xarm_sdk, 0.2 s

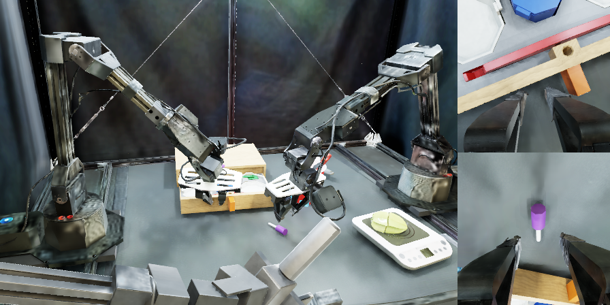R -74 -15 59, 18 6 -98, -36 93 -1, 34. L 40 133 48, 50 -25 -83, -40 -91 3, 14. Camera -745 287 525, 90 -21 -39, -23 -97 1
right.set_servo_cartesian([-73.7, -15.2, 59.0, -179.7, 11.0, -159.0])
right.set_gripper_position(459)
left.set_servo_cartesian([40.3, 132.5, 48.1, 178.1, -34.0, -22.8])
left.set_gripper_position(194)

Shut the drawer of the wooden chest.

right.set_servo_cartesian([-74.9, -15.2, 61.0, -180.0, 11.3, -158.9])
right.set_gripper_position(466)
left.set_servo_cartesian([87.7, 132.8, 43.9, 180.1, -34.7, -23.8])
left.set_gripper_position(208)
